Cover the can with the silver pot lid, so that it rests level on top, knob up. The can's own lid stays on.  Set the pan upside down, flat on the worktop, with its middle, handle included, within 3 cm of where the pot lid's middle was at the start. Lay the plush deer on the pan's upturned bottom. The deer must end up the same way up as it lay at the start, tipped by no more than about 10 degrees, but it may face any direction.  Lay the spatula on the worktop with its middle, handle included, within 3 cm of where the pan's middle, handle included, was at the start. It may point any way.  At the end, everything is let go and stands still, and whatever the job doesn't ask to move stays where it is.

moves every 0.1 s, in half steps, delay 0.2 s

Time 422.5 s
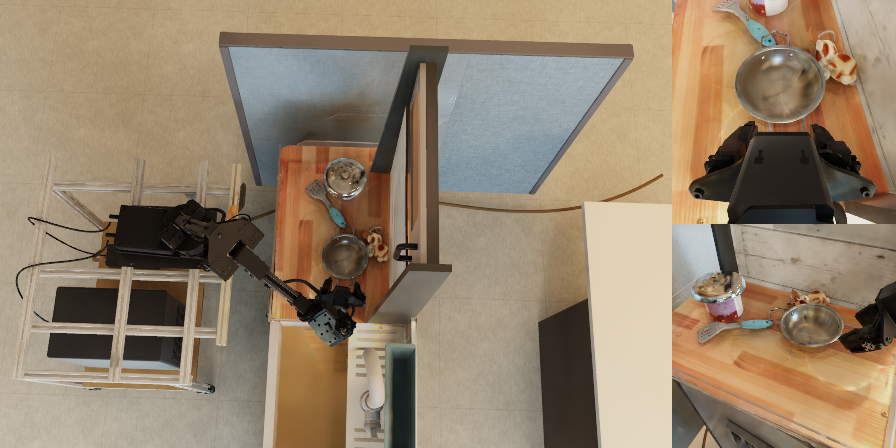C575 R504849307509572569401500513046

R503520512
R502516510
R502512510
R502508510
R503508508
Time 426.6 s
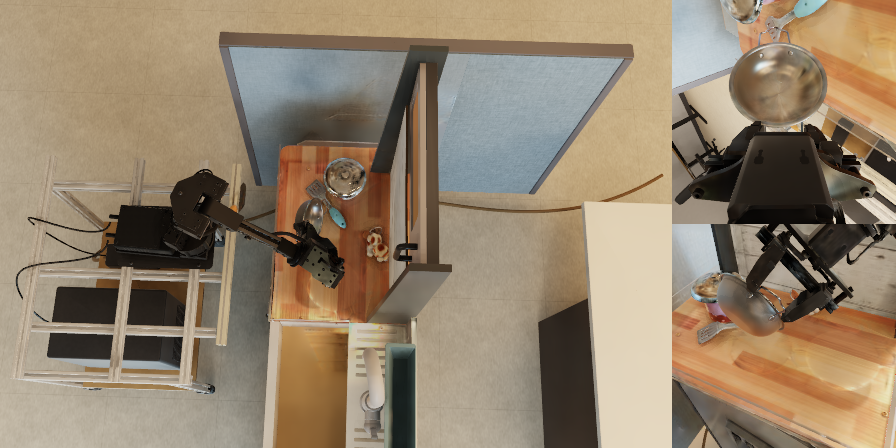C575 R482826328461567562503433574035

R484472521497518531500
R484472521497520531500
R485474520496518533500
R486476518496518533500
R488480517497518531500
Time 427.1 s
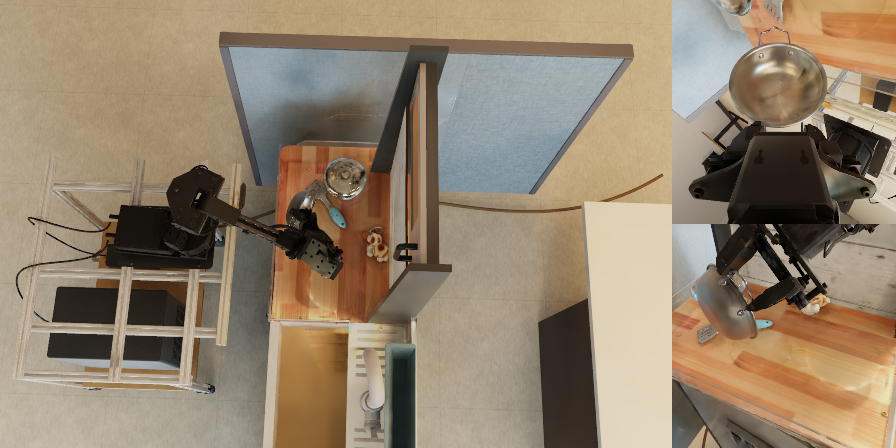C575 R479822334454558567535443574035

R491482516499518532500
R494486513498518534500
R497490512498520534500
R500496509498520534500
R503502508497518536500
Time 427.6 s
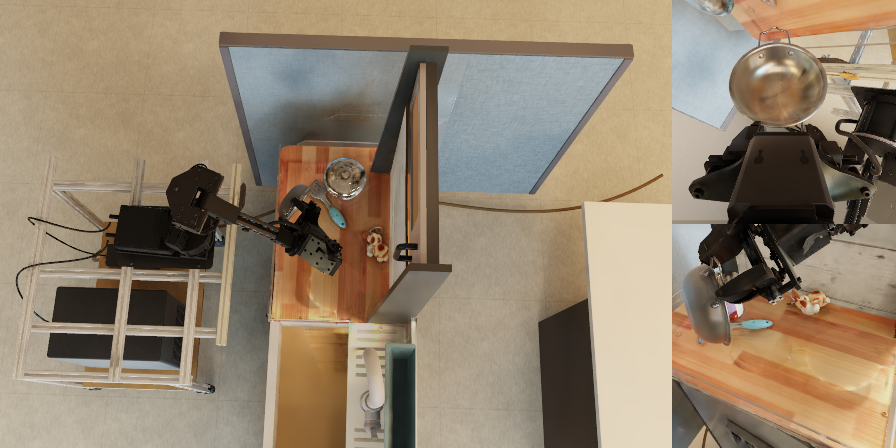C575 R478820338453549573563460567035

R507508505497518536500
R509510504498518534500
R514518502498520534500
R520522500498520534500
R522528490498518530500
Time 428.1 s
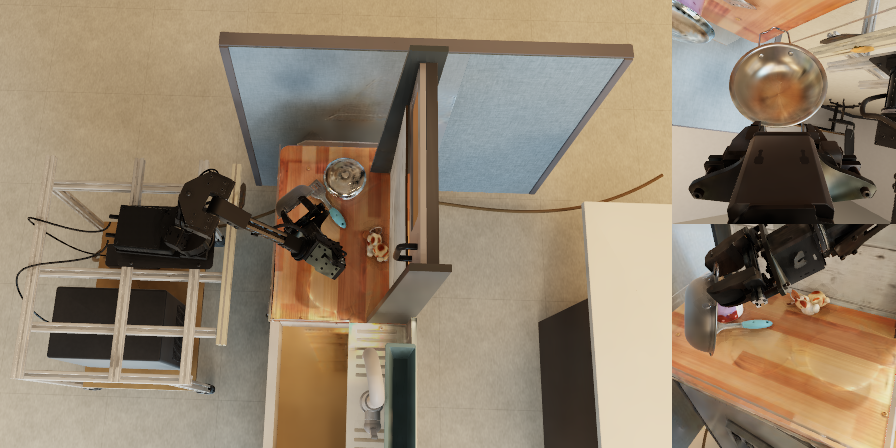C575 R480823340453538580582485556035

R523532482499516522500
R525534467496510509500
R524536454492506499500
R523542447485504494500
R522550449480504491500
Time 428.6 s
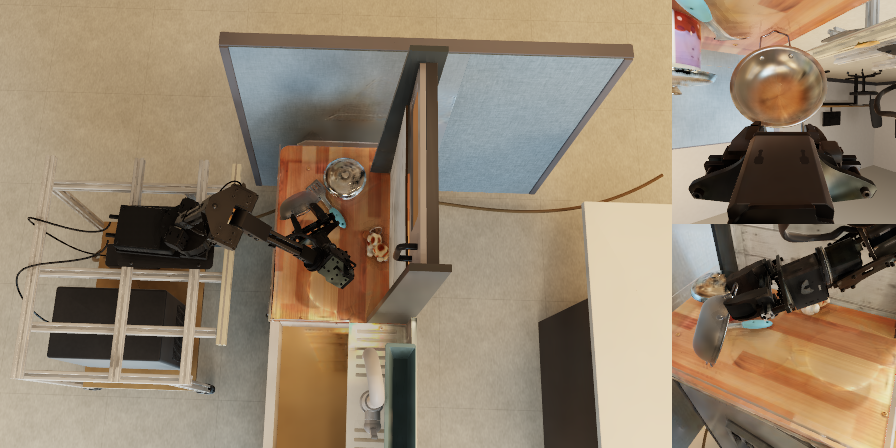C575 R485831338454533583587500549036

R517554457481504489500
R512556464481504489500
R505534474487502494500
R502528481489502495500
R502534481486502492500
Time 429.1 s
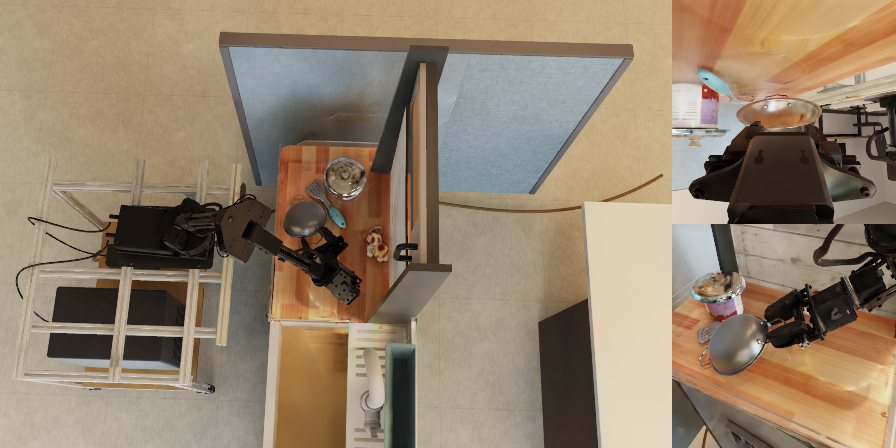C575 R488844330458549576588501548035

R501532483488502493500
R500520485493502495500
R497516488495502498500
R496518489495502498500
R498516490495500498500
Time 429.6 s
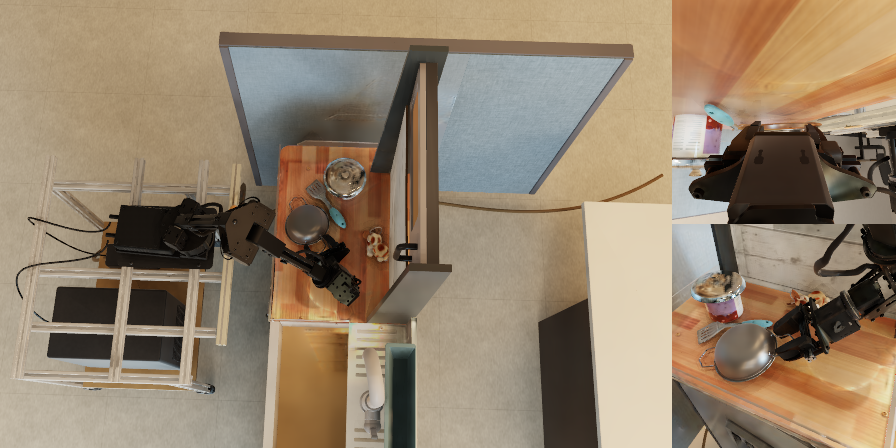C575 R490851328462559571588500547035

R498512490495500498500
R498510490
R498510490496500498500
R498512490495500498500
R497510492
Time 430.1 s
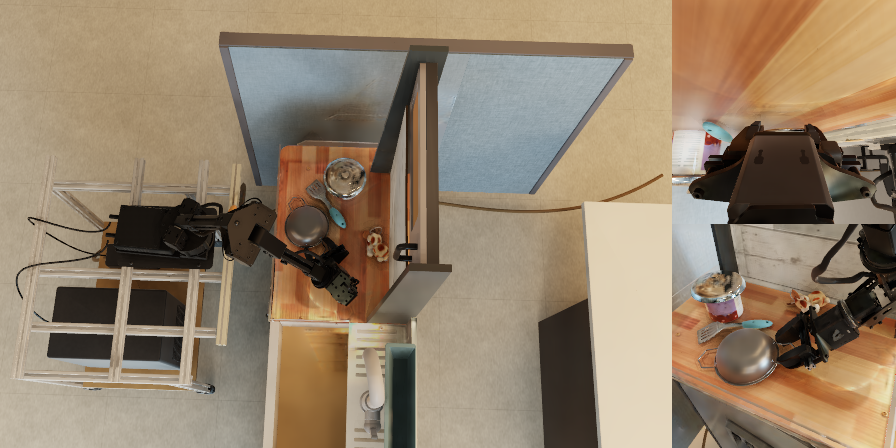C575 R489855328464563569589500547035

R497504492
R498502490
R498502490
R497502492
R498502495500500500514
R498502495500500500512
R498502495500500500508
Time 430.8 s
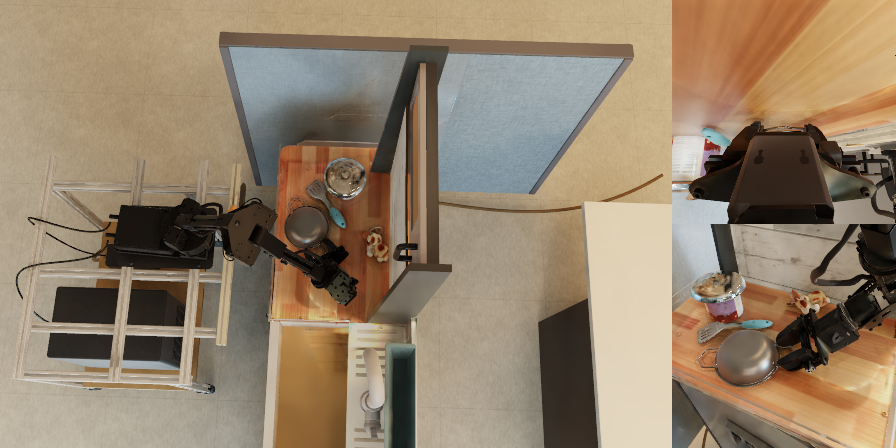C575 R490856328464564568589500546038

R497500497
hold
R497502497
R497502497
R497502497
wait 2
R506486487493502495500
R514470478490502489500
R524464480481506479500
R535458485475510472500
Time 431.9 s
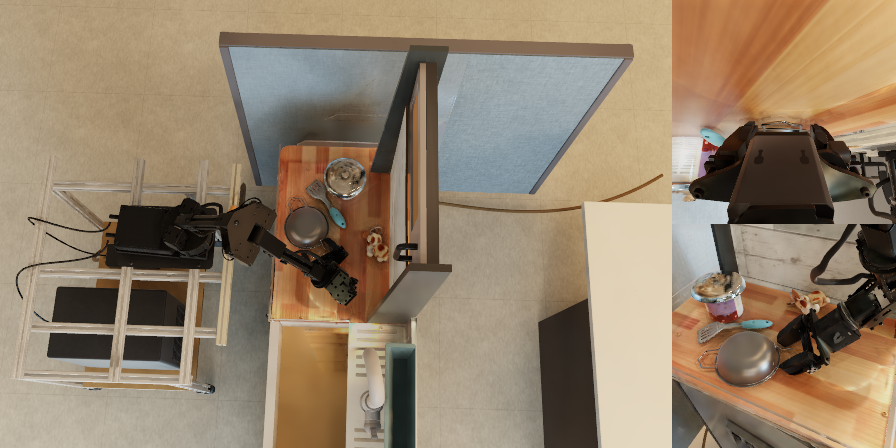C575 R489855326464566566588500548046

R539458495474510469500
R541462505473508471500
R542466514473508471500
R544466524474506469500
R543468527475506472500
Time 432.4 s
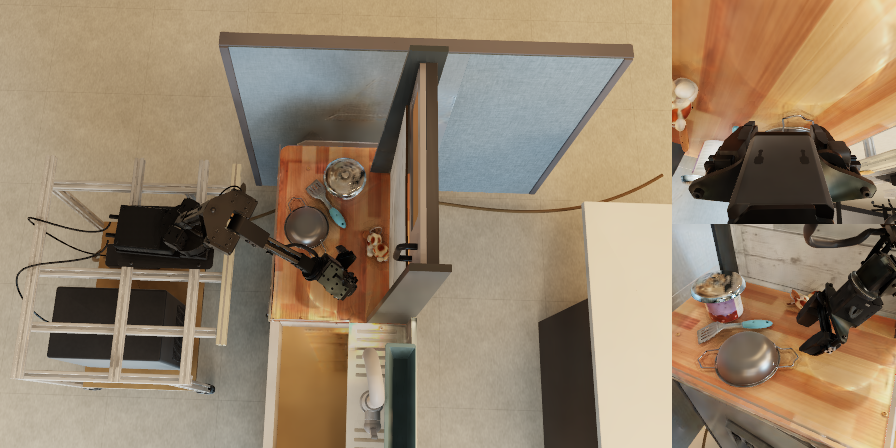C575 R498849322489586549590487542046

R542470529475506472500
R542474529476506470500
R537476529479504473500
R525478524488502484500
R520482524489502484500
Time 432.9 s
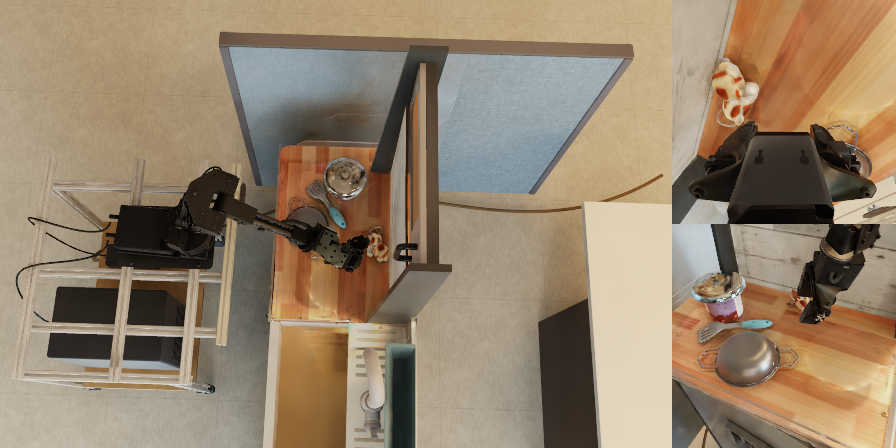C575 R508845326513595527588476542046

R523486521488506482500
R521484522491504485500
R519486521492502488500
R514486517496502489500
R511490516496502489500
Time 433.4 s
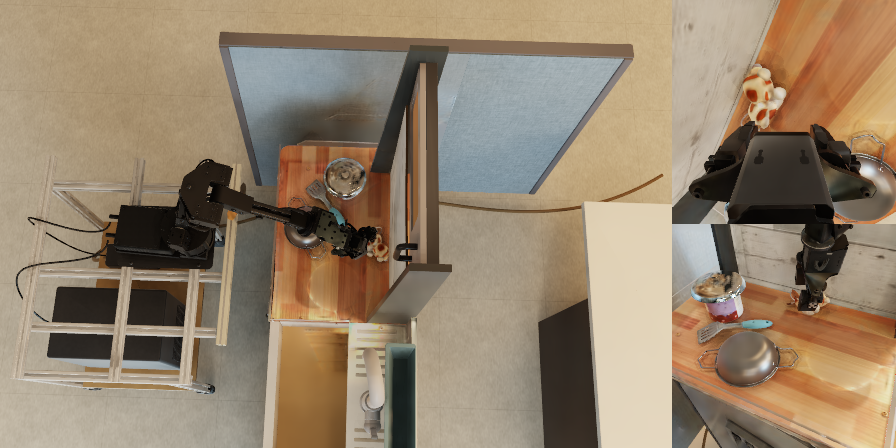C575 R513845328524596516585471543046

R511496514494504489500
R511498516495504487500
R509496515496504489500
R504494515
R505488513
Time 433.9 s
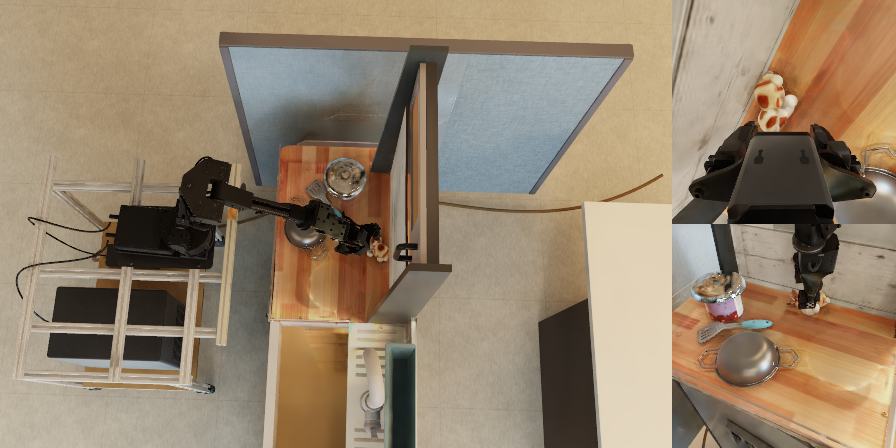C575 R515846328532594509584468544046

R503488512
R502488510
R502490510
R502490510
R502490510
R502494505
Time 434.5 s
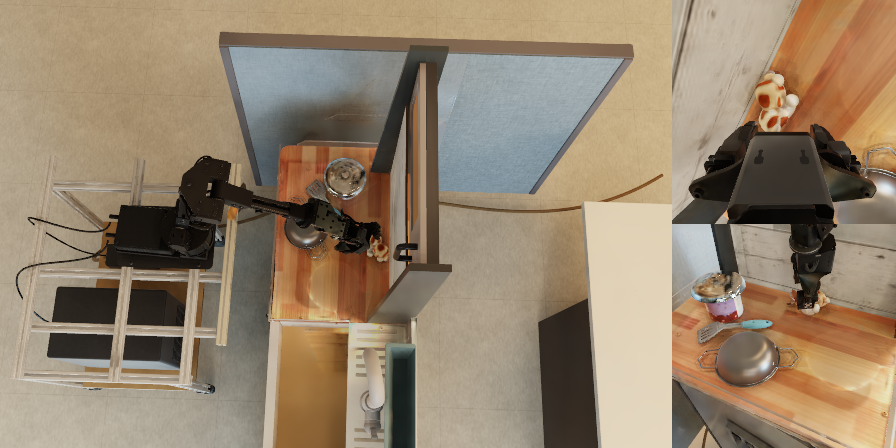C575 R515846329532594509584467544046

R501496503
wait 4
R507518503
R514530504
R513534506
R507528505
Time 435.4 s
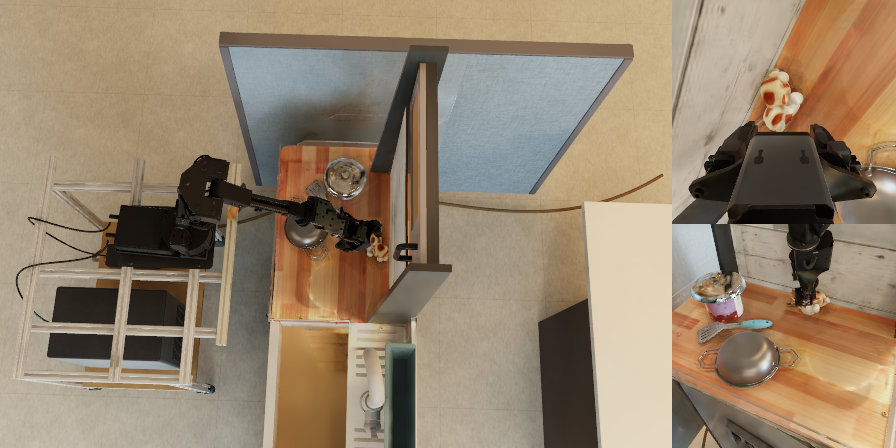C575 R516847330533594509583467544046

R507520503
R512518503
R510520502
R509518504
R507514503
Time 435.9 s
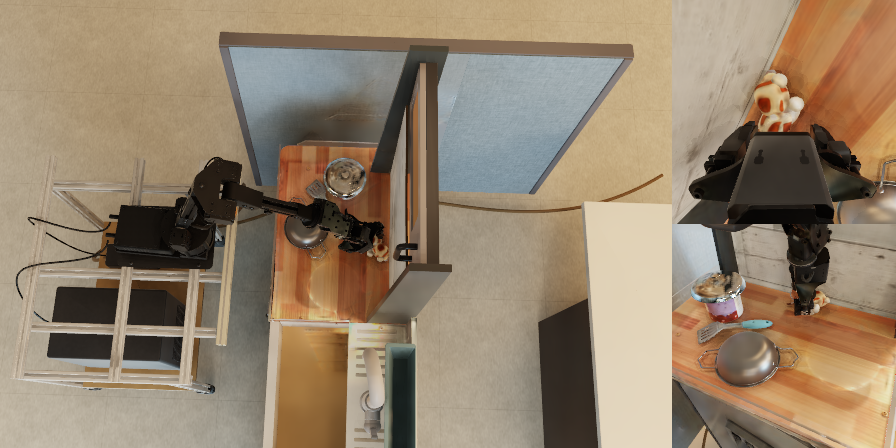C575 R517852331532594509584467543046

R508514501
R510514502
R507514503
R504510502
R504504502
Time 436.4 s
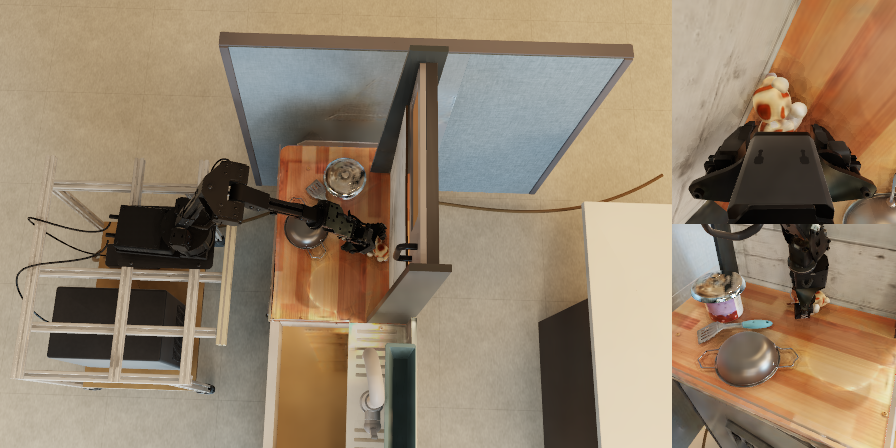C575 R519855331532594509584467543046

R504502502
R502504501
R503504499500498500494
R502502501500498500494
R502502501500500500488
R500500500500500500488
R500500500500500500488
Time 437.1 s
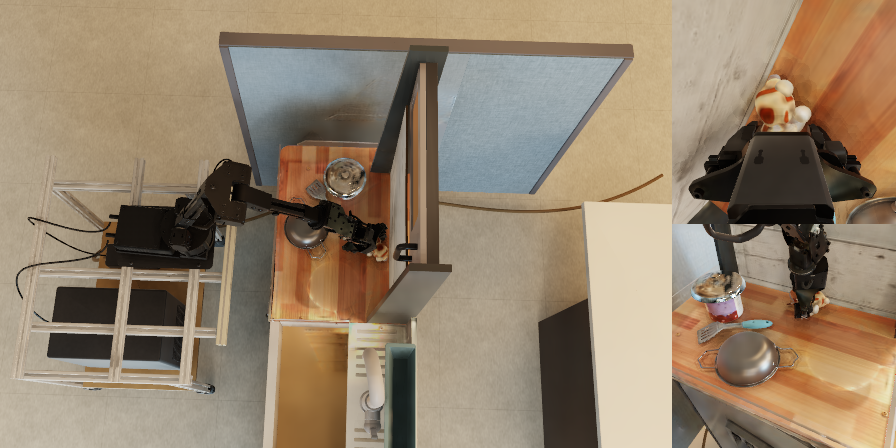C575 R519856331532594509584467543037

R500502500500500500488
R501500498500500500488
R500500500500500500494
R500502500500500500494
R500500500500500500494
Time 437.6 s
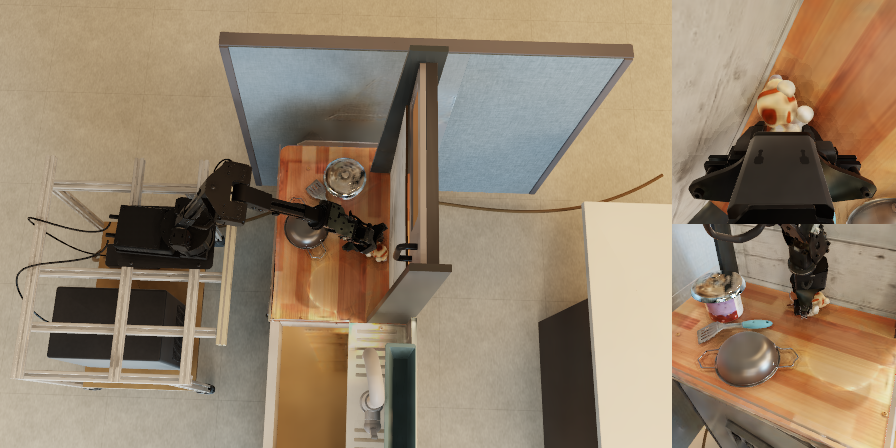C575 R519856331532594509584467543028

R500500500500500500504
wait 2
R495480502
R490460502
R466456507500504500500
R443456515500508500500
R447470516
R446476518500504500500
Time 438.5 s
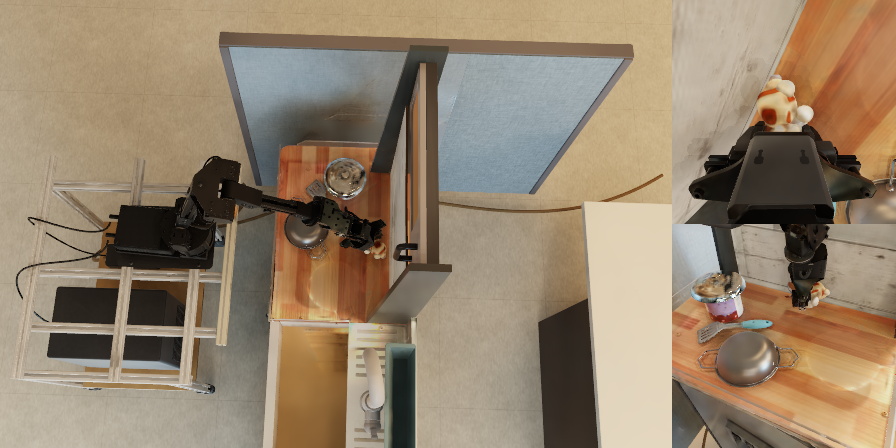C575 R515849333534594509585465540028

R436482518500506500500
R436482518499504502500
R438482517498506499500
R436482518499506497500
R437484518499504497500
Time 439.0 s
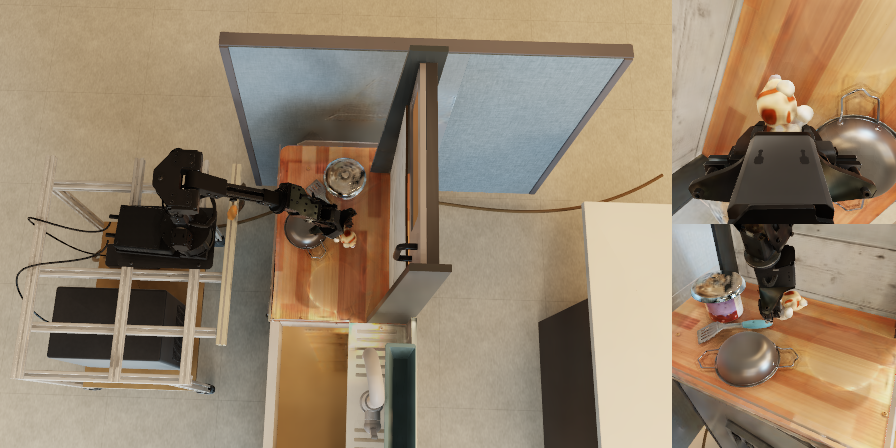C575 R499845337532594507588467536028

R465486511
R472494510499502497500
R466502507
R466502509500502500500
R473500506
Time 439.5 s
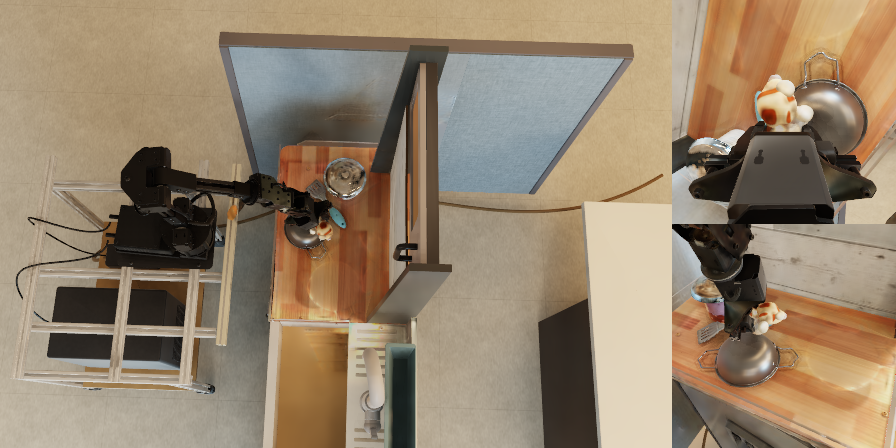C575 R489844341533594506588467533028

R485498504
R490504502498502499500
R491508500
R489512500
R491512500
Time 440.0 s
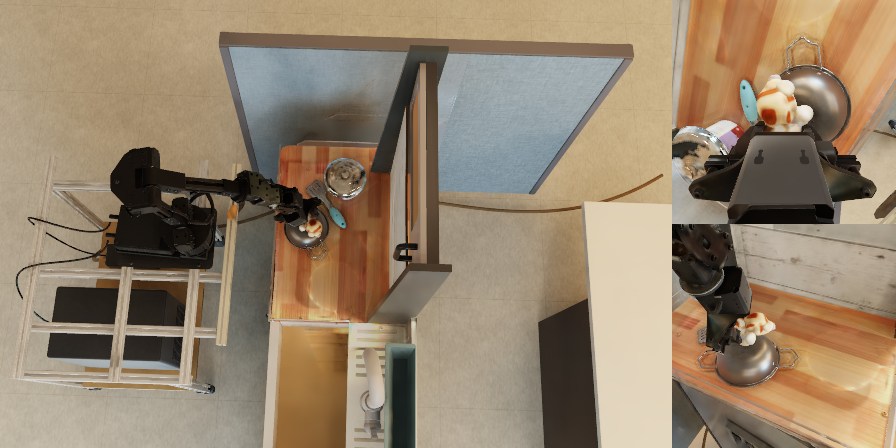C575 R485844342534594505589466532028

R494514499
R496514498
R495512498
R496506498
R496502498
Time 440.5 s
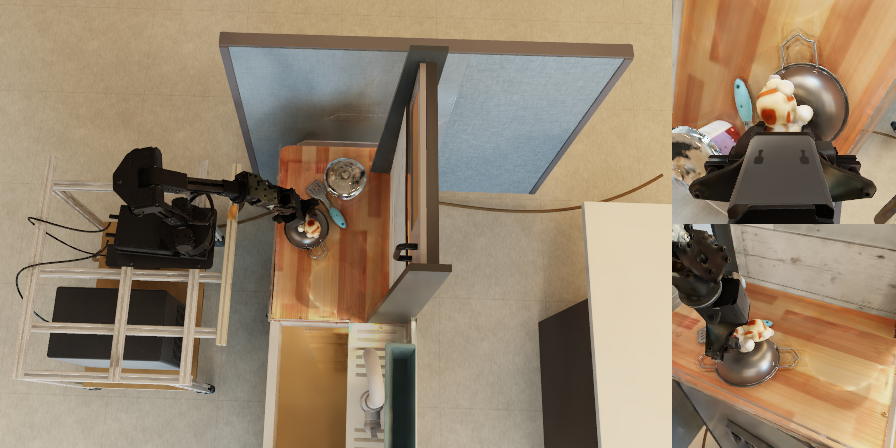C575 R484847342535594506588466532028

R496502498500502500504
R496500498500502500522
R496500498500502500522
R498500499500500500513
hold
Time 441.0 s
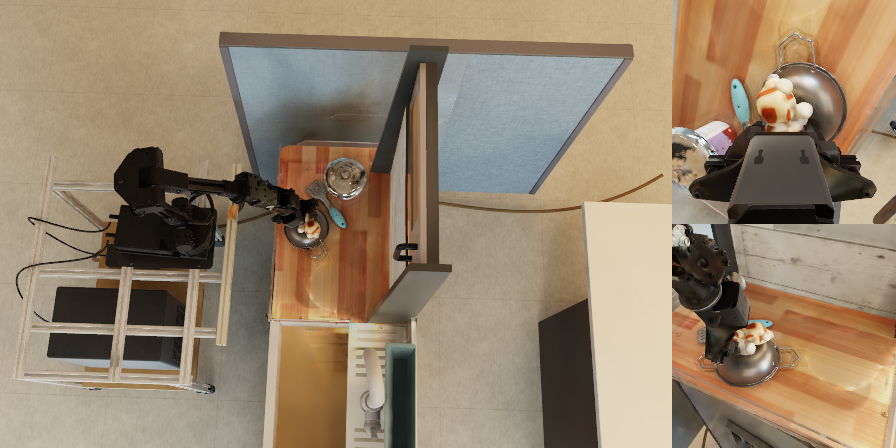C575 R484847342534594505589466531044

hold
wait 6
R492480499
R484458497
R480438496506494511500
R482428496514486519500
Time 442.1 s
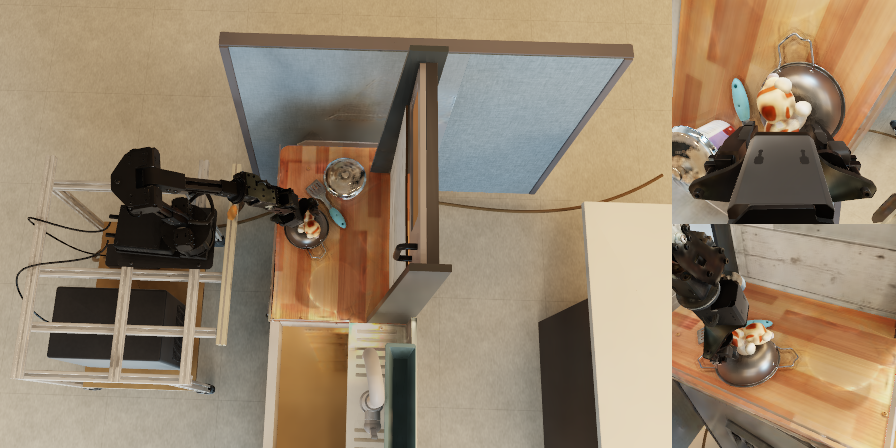C575 R482844342534594506589466531045

R523450493517486521500
R557478485516488522500
R567504486518486530500
R567516488517486531500
R567522488518486530485
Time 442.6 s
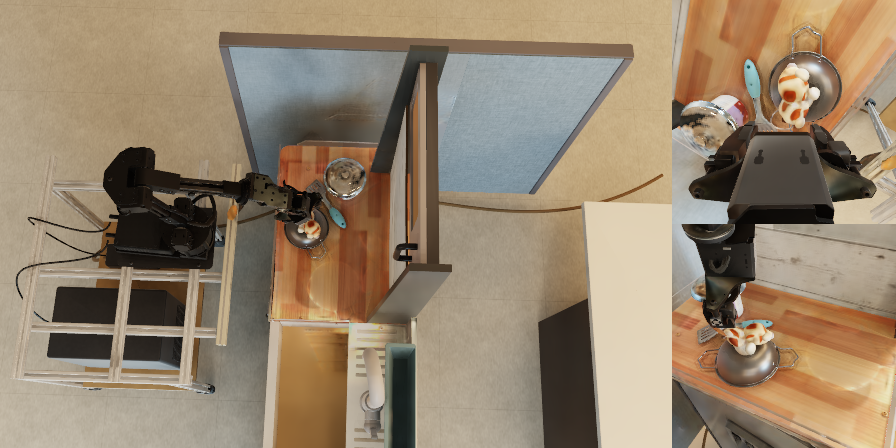C575 R488834342512597521588480543045

R568522490518484530485
R553534493518486530492
R538542497516488524500
R523536497511490520500
R512532499511492516500
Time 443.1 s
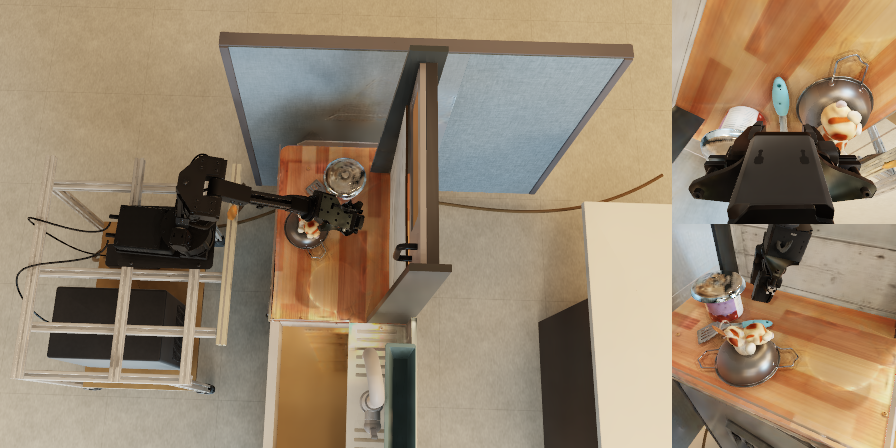C575 R502841341485593533584494554031

R502528501510494513500
R497524501508496512500
R499518502507496510500
R500514500508496508500
R498508499506498507500
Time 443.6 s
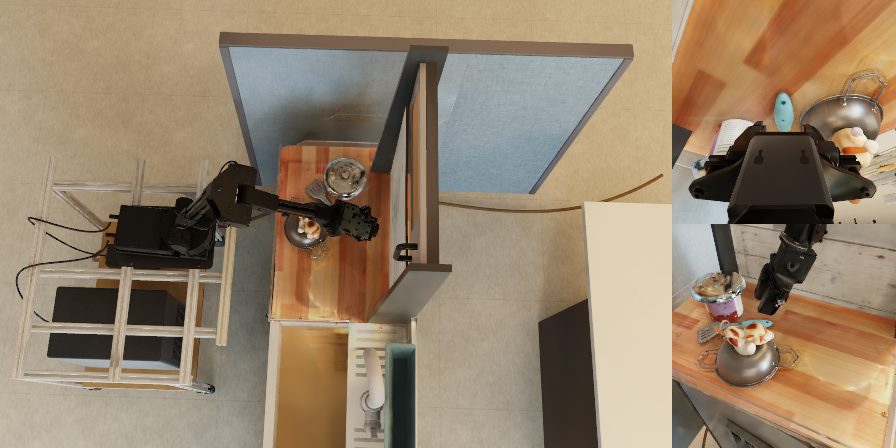C575 R503848342474589537581499559031

R498508499504498506500
R500510500506498507500
R500514500508498508500
R498510499506498507500
R499504497
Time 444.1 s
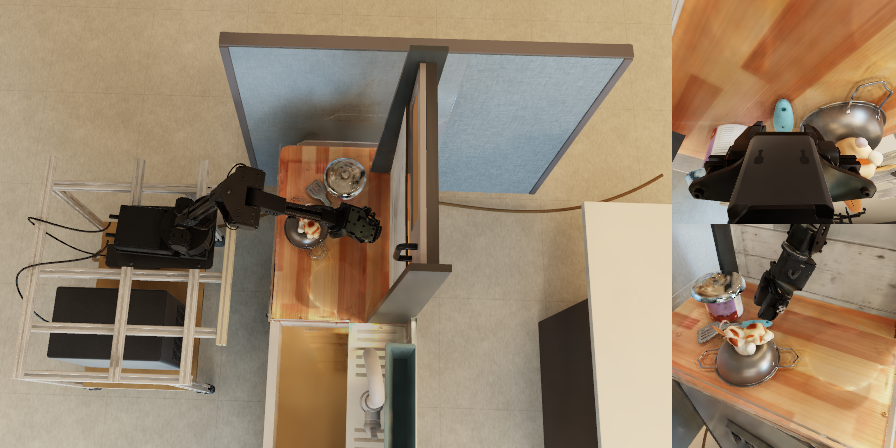C575 R503851342469587539579501561031

R499498497
hold
hold
hold
hold
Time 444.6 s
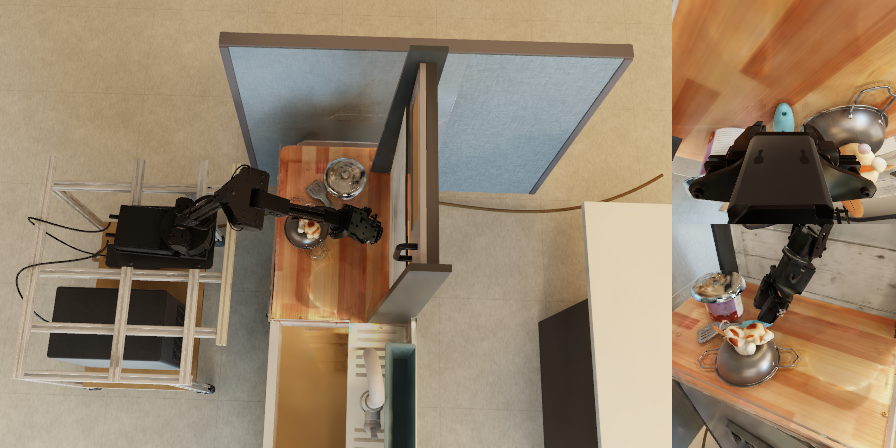C575 R503851342468586539579502562031

hold
hold
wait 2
R498510505
R494518508
R493522510
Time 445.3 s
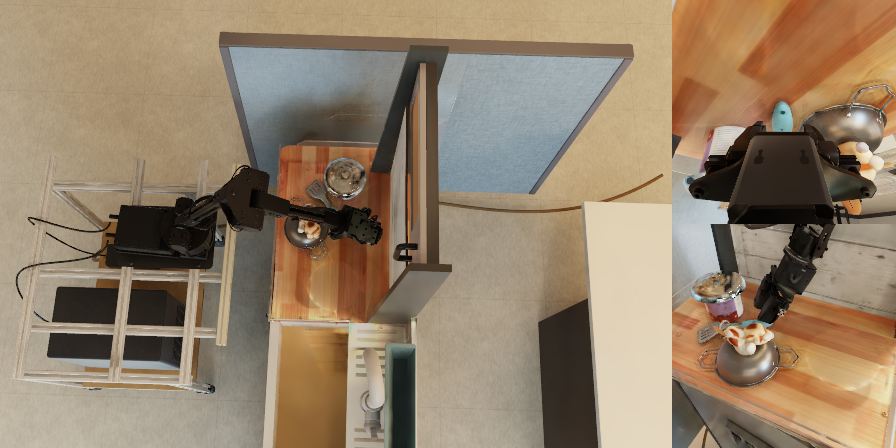C575 R503851342467585540579501561031

R499514508
R496512509
R496514509
R495516511
R498512510
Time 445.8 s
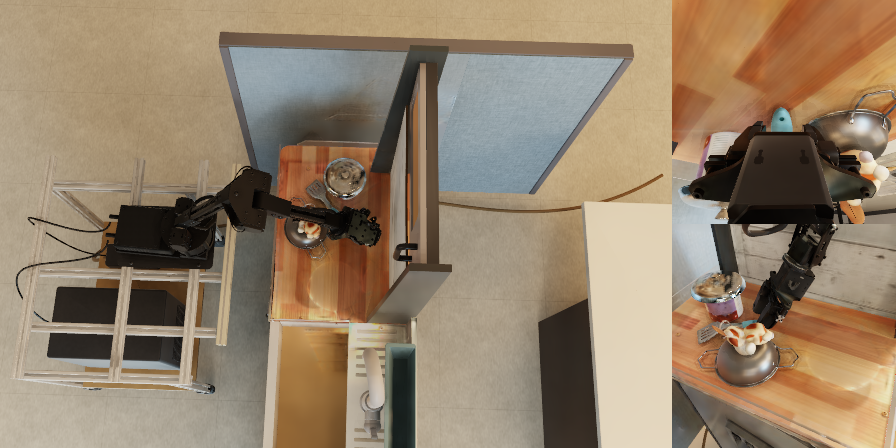C575 R502854343467585541580501561031

R497512512
R496514514
R496510514
R498506510
R500504509
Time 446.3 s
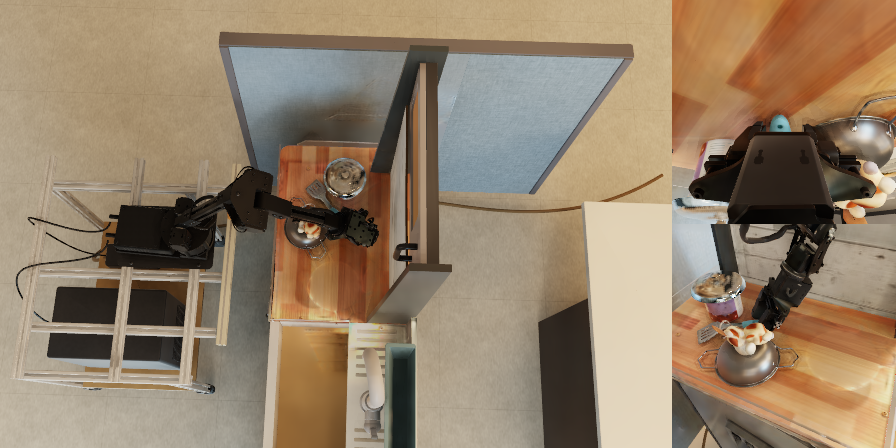C575 R501856343467585542580501560031

R500504509
R499504508499498497468
R499504508499498497468
R498504505498498499481
R498502504498498499481
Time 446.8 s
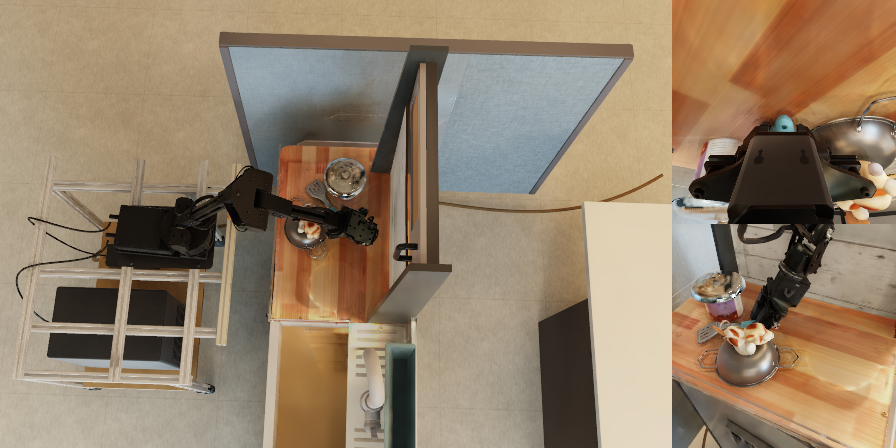C575 R501856344468585542580501560020

R498502504498500499481
hold
hold
hold
hold
hold
